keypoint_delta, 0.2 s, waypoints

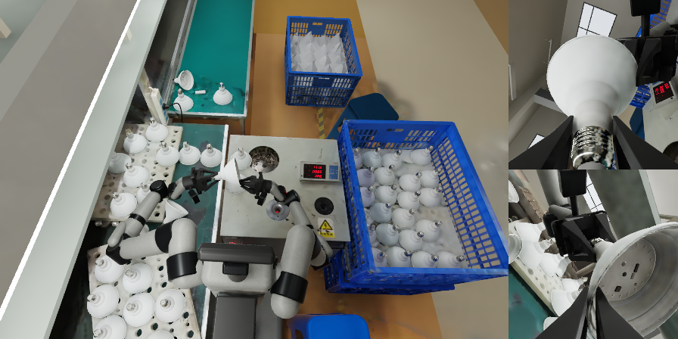R -38 1049 551, -98 -21 2, 20 -87 45, 6. L -129 1017 562, 97 -16 16, 20 93 -30, 31. Camera 1354, 2 86 51, 100 -2 0

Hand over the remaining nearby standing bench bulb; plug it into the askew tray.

R500502498501495507499505502 L498502500506527491494473509
